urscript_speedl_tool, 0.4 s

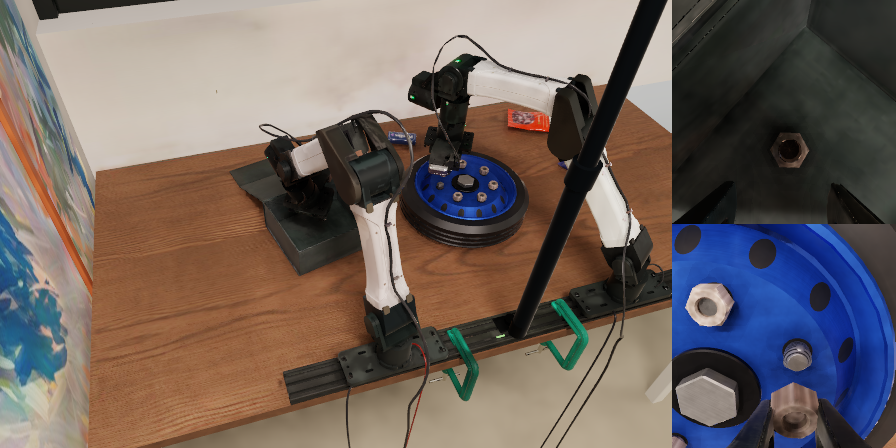R 251 783 975, 2 100 0, -96 2 28, 20. L -45 863 919, 19 87 45, 94 -2 -35, 41. Camera 912, 0 70 71, 100 0 0

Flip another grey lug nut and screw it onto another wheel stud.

speedl(in_tool([0.000, -0.001, -0.001, 0.00, 0.00, 0.00]), a=5) # right
rq_move(219) # right
speedl(in_tool([0.001, 0.000, 0.001, 0.00, 0.00, -0.01]), a=5) # left
rq_move(142) # left
